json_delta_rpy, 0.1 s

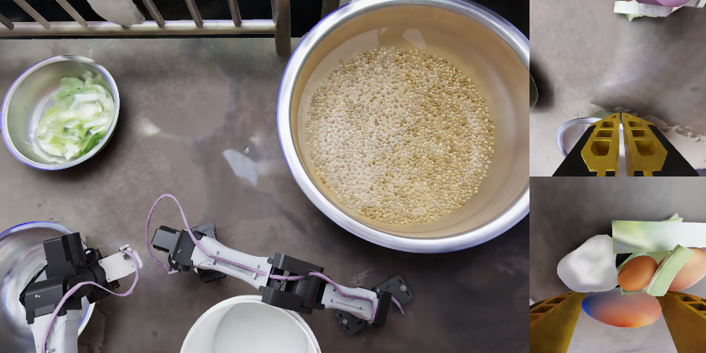R 320 3 22, -2 0 -100, 98 -21 -2, 93. L 387 215 162, 17 -4 -98, -98 3 -18, 3. Camera 192 -170 1083, 23 -5 -97, -47 -88 -7

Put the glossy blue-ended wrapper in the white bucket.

{"right": {"grip": 1.00}}
